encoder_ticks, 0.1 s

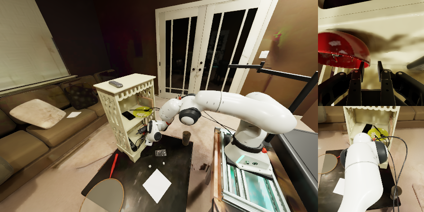R joints 7 86 -13 -61 -122 161 -31, 769 -47 145, 70 -35 -62, 39 92 -8, 29. Camera 255 553 967, 40 -76 -51, -90 -44 -4
2125,3026,1900,1359,659,3882,1694,29

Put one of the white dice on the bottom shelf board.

2186,2891,1890,1144,572,3822,1817,29
